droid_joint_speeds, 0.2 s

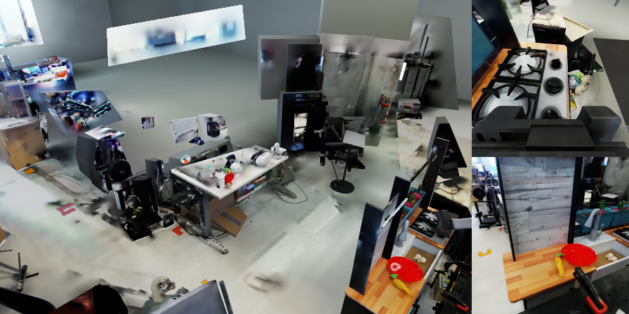R joints -38 166 122 -6 34 33, 436 -434 132, 7 -77 -64, -99 -10 1, 34. Camera 295 1574 1551, 62 -62 -49, -71 -71 0

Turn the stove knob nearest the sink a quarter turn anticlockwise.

[-0.17, -0.23, -0.61, 0.75, -0.83, -0.92, 0.70]
